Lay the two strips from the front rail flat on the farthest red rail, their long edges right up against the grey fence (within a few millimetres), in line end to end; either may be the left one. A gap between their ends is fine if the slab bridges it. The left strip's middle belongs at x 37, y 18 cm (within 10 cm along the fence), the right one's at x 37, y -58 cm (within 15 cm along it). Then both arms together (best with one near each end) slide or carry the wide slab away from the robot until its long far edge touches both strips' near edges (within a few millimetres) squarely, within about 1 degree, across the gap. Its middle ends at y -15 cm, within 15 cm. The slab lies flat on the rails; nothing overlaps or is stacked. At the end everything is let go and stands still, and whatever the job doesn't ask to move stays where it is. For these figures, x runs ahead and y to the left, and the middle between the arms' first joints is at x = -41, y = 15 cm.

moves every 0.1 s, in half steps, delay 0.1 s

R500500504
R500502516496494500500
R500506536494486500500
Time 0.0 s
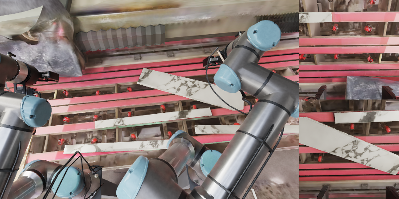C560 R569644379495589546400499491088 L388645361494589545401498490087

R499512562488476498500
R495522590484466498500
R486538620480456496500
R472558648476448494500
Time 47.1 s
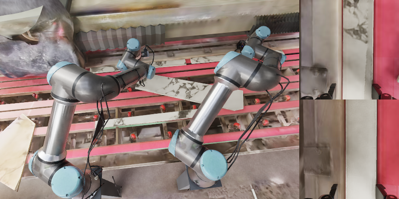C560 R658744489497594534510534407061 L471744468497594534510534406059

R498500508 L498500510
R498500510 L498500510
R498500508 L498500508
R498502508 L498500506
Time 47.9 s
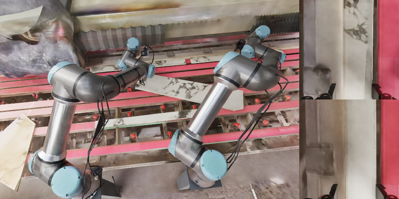C560 R658744491496594534510534407062 L471744470497594534510534406059

R496502504 L496500502
R496502504 L496500502
R496502504
R496502504
R496502504
R498496498 L498494496
R498492492 L498490490
R500474480498506502500 L498478484496502502500
R500456470496514506500 L500466478494506502500
R501452460494518506500 L502462476492508502494
R503458454494520506500 L502466474490510502494
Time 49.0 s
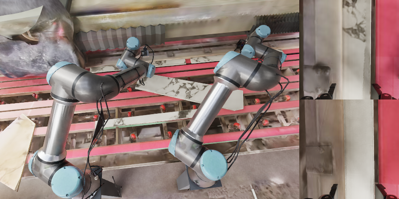C560 R657742490496594534509534406061 L470742469496594533510533406059

R501468450494520506500 L502470472490510502494
R501474450494520506500 L500474472490510502490
R501478450494520506500 L500474472492508502500
R501480450494520506500 L500476472492508500500
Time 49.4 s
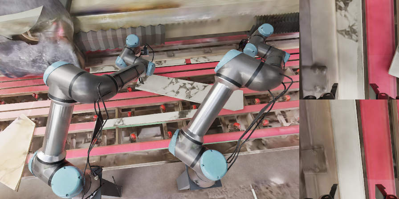C560 R657738484496595531499531405061 L470739465497596529506529404053

R501482450494520506500 L500476472492508500500
R501486460496516504500 L500482478494506500500
R499490460496514504490 L500486478492508500492
R499492458496514504490 L498490476492508502492
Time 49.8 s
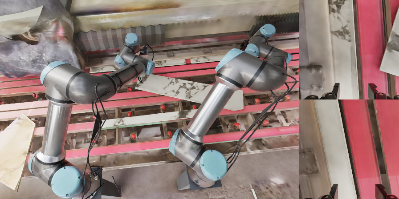C560 R657736478496595530491529405061 L470736462497597526503526403049

R499494454496516504490 L496492474492508502492
R499496452494516504490 L496494470492508502490
R499496450494518504500 L496494470492508500500
R499496448494518504500 L496494468492508500500
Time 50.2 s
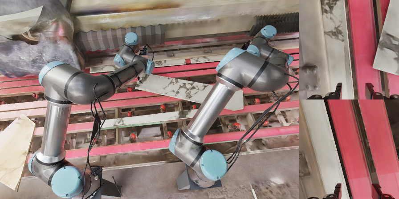C560 R657736474496596528486528405051 L470736460497597523500523403041

R499496448494518504500 L496494468492508500500
R501496456496516502500 L496494472494506500500
R501496456496516502494 L494496472494506500489
R501498456496516502494 L494496472492506500489
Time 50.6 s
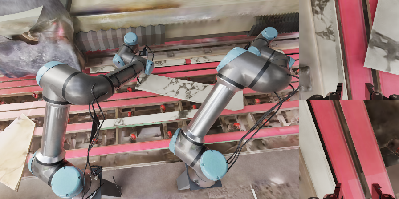C560 R657736467497596526478525406051 L469736456498598520496519402039

R499498454496516504494 L494498470492508500489
R499498450494518504490 L494498470492508500490
R499496450494518504500 L494498470492508500500
R499496448494518504500 L494498468492508500500
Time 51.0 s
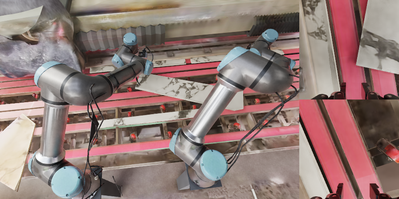C560 R656736462497597524472523407045 L469736453498599517493516402028

R499496448494518504500 L494498468492508500500
R499498456496516502500 L494496472492508500500
R499498456496516502500 L494496472492508500488
R499498456496516502500 L494496472492508500488
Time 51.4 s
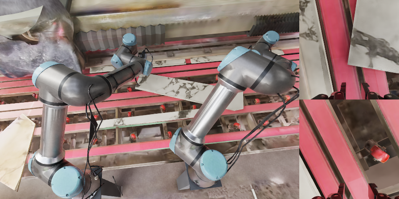C560 R656736456497597522465520409041 L468736449499599513490513401028

R499498454496516502500 L494498472492508500488
R499496450496518502500 L494498470492508500490
R499496450494518502500 L494498470492508500500
R499496448494518502500 L494498468492508500500
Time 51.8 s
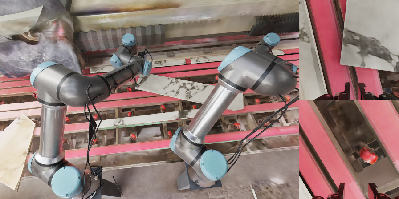C560 R656736451498598521459518411041 L468736446499600510487510401016

R499498448494518502500 L494498468492508500500
R499498456496516502500 L496498472494506500500
R501498456496516502492 L496498476494506500493
R499498456496516502492 L496498480494506500493
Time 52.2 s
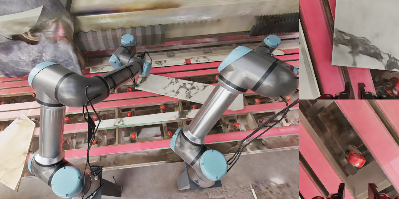C560 R655736445498598519452516414041 L467736442499600507484507402016

R499498452496518502492 L496496480492508500493
R499498450496518502490 L496496482492508500490
R499498450494518502500 L496496482492508498500
R499498448494518502500 L496496484492508498500
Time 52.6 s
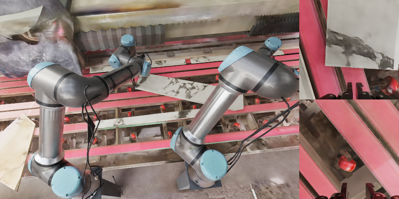C560 R655736440498598517446514417033 L467737440499600504481503402009

R499498448494518502500 L498496484492508498500
R499498456496516502500 L498496486494508498500
R499498456496516502500 L498494490496506500500
R499498456496516502500 L498494494
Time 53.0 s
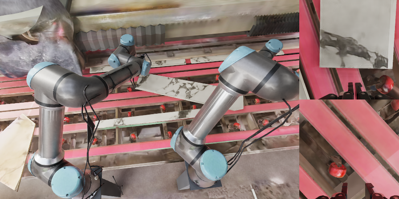C560 R655736434499599515440511421031 L466737438500600500478500402006

R499496454496518502500 L500494498
R499498450496518502500 L500494500
R499498448494518502500 L500494500
R499498448494518502500 L500494500
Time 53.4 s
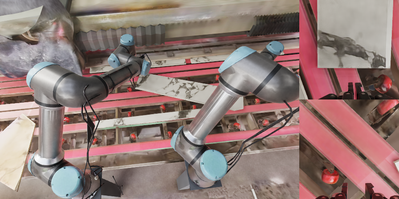C560 R655736429499599514435510425031 L466737437500600500477499403006

R499498448494520502500 L500496500
R499498456496516502500
R499498456496516502489
R499498456496516500489
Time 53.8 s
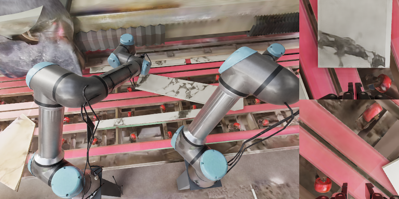C560 R654736423499599512430507429031 L466736437500600500476500403006

R499498452496518500489
R499498450496518500490
R499498448494518500500
R499498448494518500500
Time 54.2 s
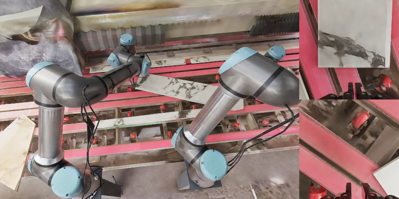C560 R654736419499599510425506434020 L466736437500600500476500403006

R499498448494518502500
R499498456496516502500
R497498456496516502494
R497498454496516500494
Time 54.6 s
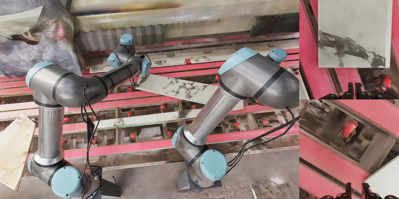C560 R654736413499600508421505439020 L466736437500600500477500403006

R497498454496518500494
R497498454496518500490
R499498456496516500500
R499498458496516500500
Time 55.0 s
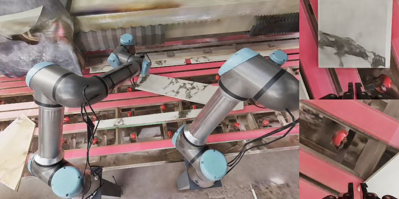C560 R654736408499600507417503444014 L466736437500600500477500403006

R499498460496514500500
R500498464496514500500
R500498468496512500500
R500498470496510500500
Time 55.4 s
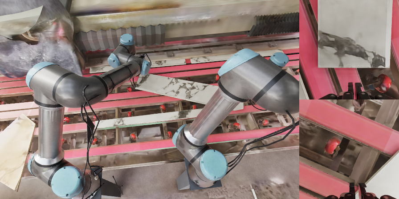C560 R653736402500600505413502450010 L466736437500600500477500403006

R500498478498508500500
R500500478498508500500
R500500480498510500500
R500498482498510500500
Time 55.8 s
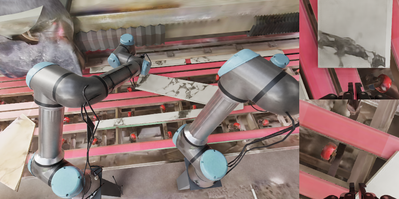C560 R653736400500600504412502453010 L466736437500600500477500403006

R500498482498512500500
R500498484496510500500
R500498484496510500500
R500498484496510500500
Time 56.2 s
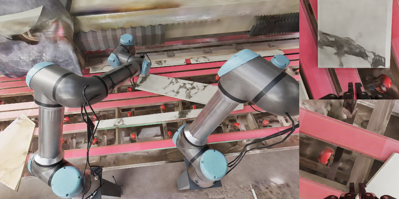C560 R653737398500600503410501457010 L466736437500600500477500403006

R500498486498508500500
R500498486498508500500
R500498488498508500500
R500498488498506500500
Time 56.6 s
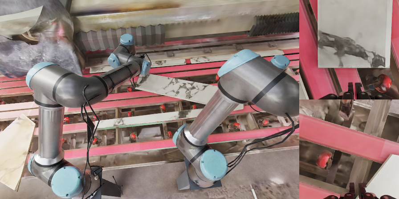C560 R653737396500600502408501460010 L466736437500600500477500403006

R500498488498506500500
R500498488498506500500
R500498488498506500500
R500498488498506500500
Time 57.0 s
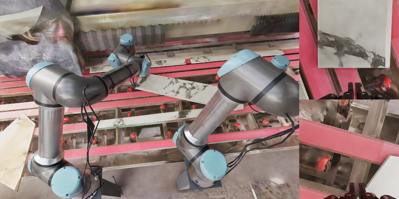C560 R653737395500600501407501462010 L466736437500600500477500403006

R500498490498506500500
R500498490498508500500
R500498490498508500500
R500498490498506500500
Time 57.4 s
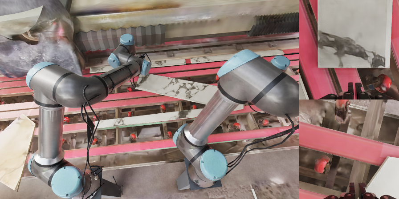C560 R653737394500600501407500464010 L466736437500600500477500403006

R500500492498540500500
R500500494500574500500
R500498496500616500500
R500498496500646500500
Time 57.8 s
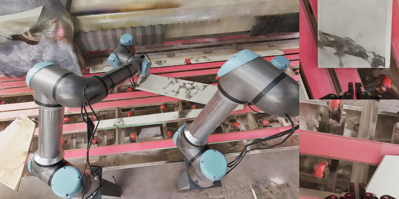C560 R653737394500600500404500473010 L466736437500600500477500403006

R502498498500666500500
R502498498500676500500
R502498498500682500500
R502498498500686500500
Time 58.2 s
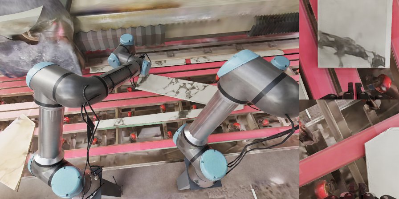C560 R653737393500600500409500541010 L466736437500600500477500403006

R502498498500690500500
R502498498498694500500
R502498500498684500500
R502498500500676500500
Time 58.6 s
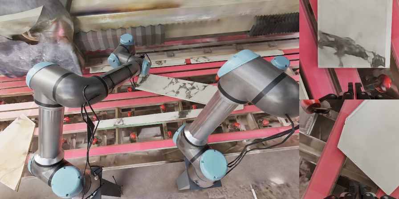C560 R653737393500600500449500586010 L466736437500600500477500403006

R502498500500634500500
R500500500500594500500
R500500498500556500500
R500500498500528500500
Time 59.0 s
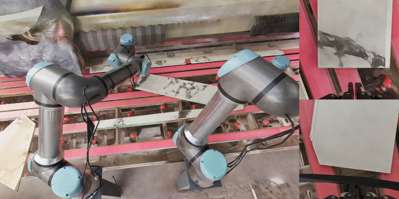C560 R653736393500600500514500599010 L466736437500600500477500403006

R502500498500514500500
R500500498500506500500
hold
hold
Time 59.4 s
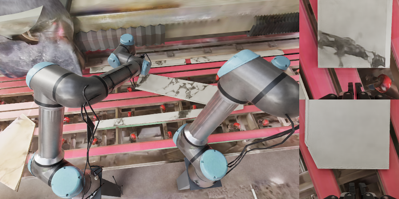C560 R653736393500600500523500597010 L466736437500600500477500403006

hold
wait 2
R498504492 L500506490
R494512482 L502512480
R492518474 L502518470
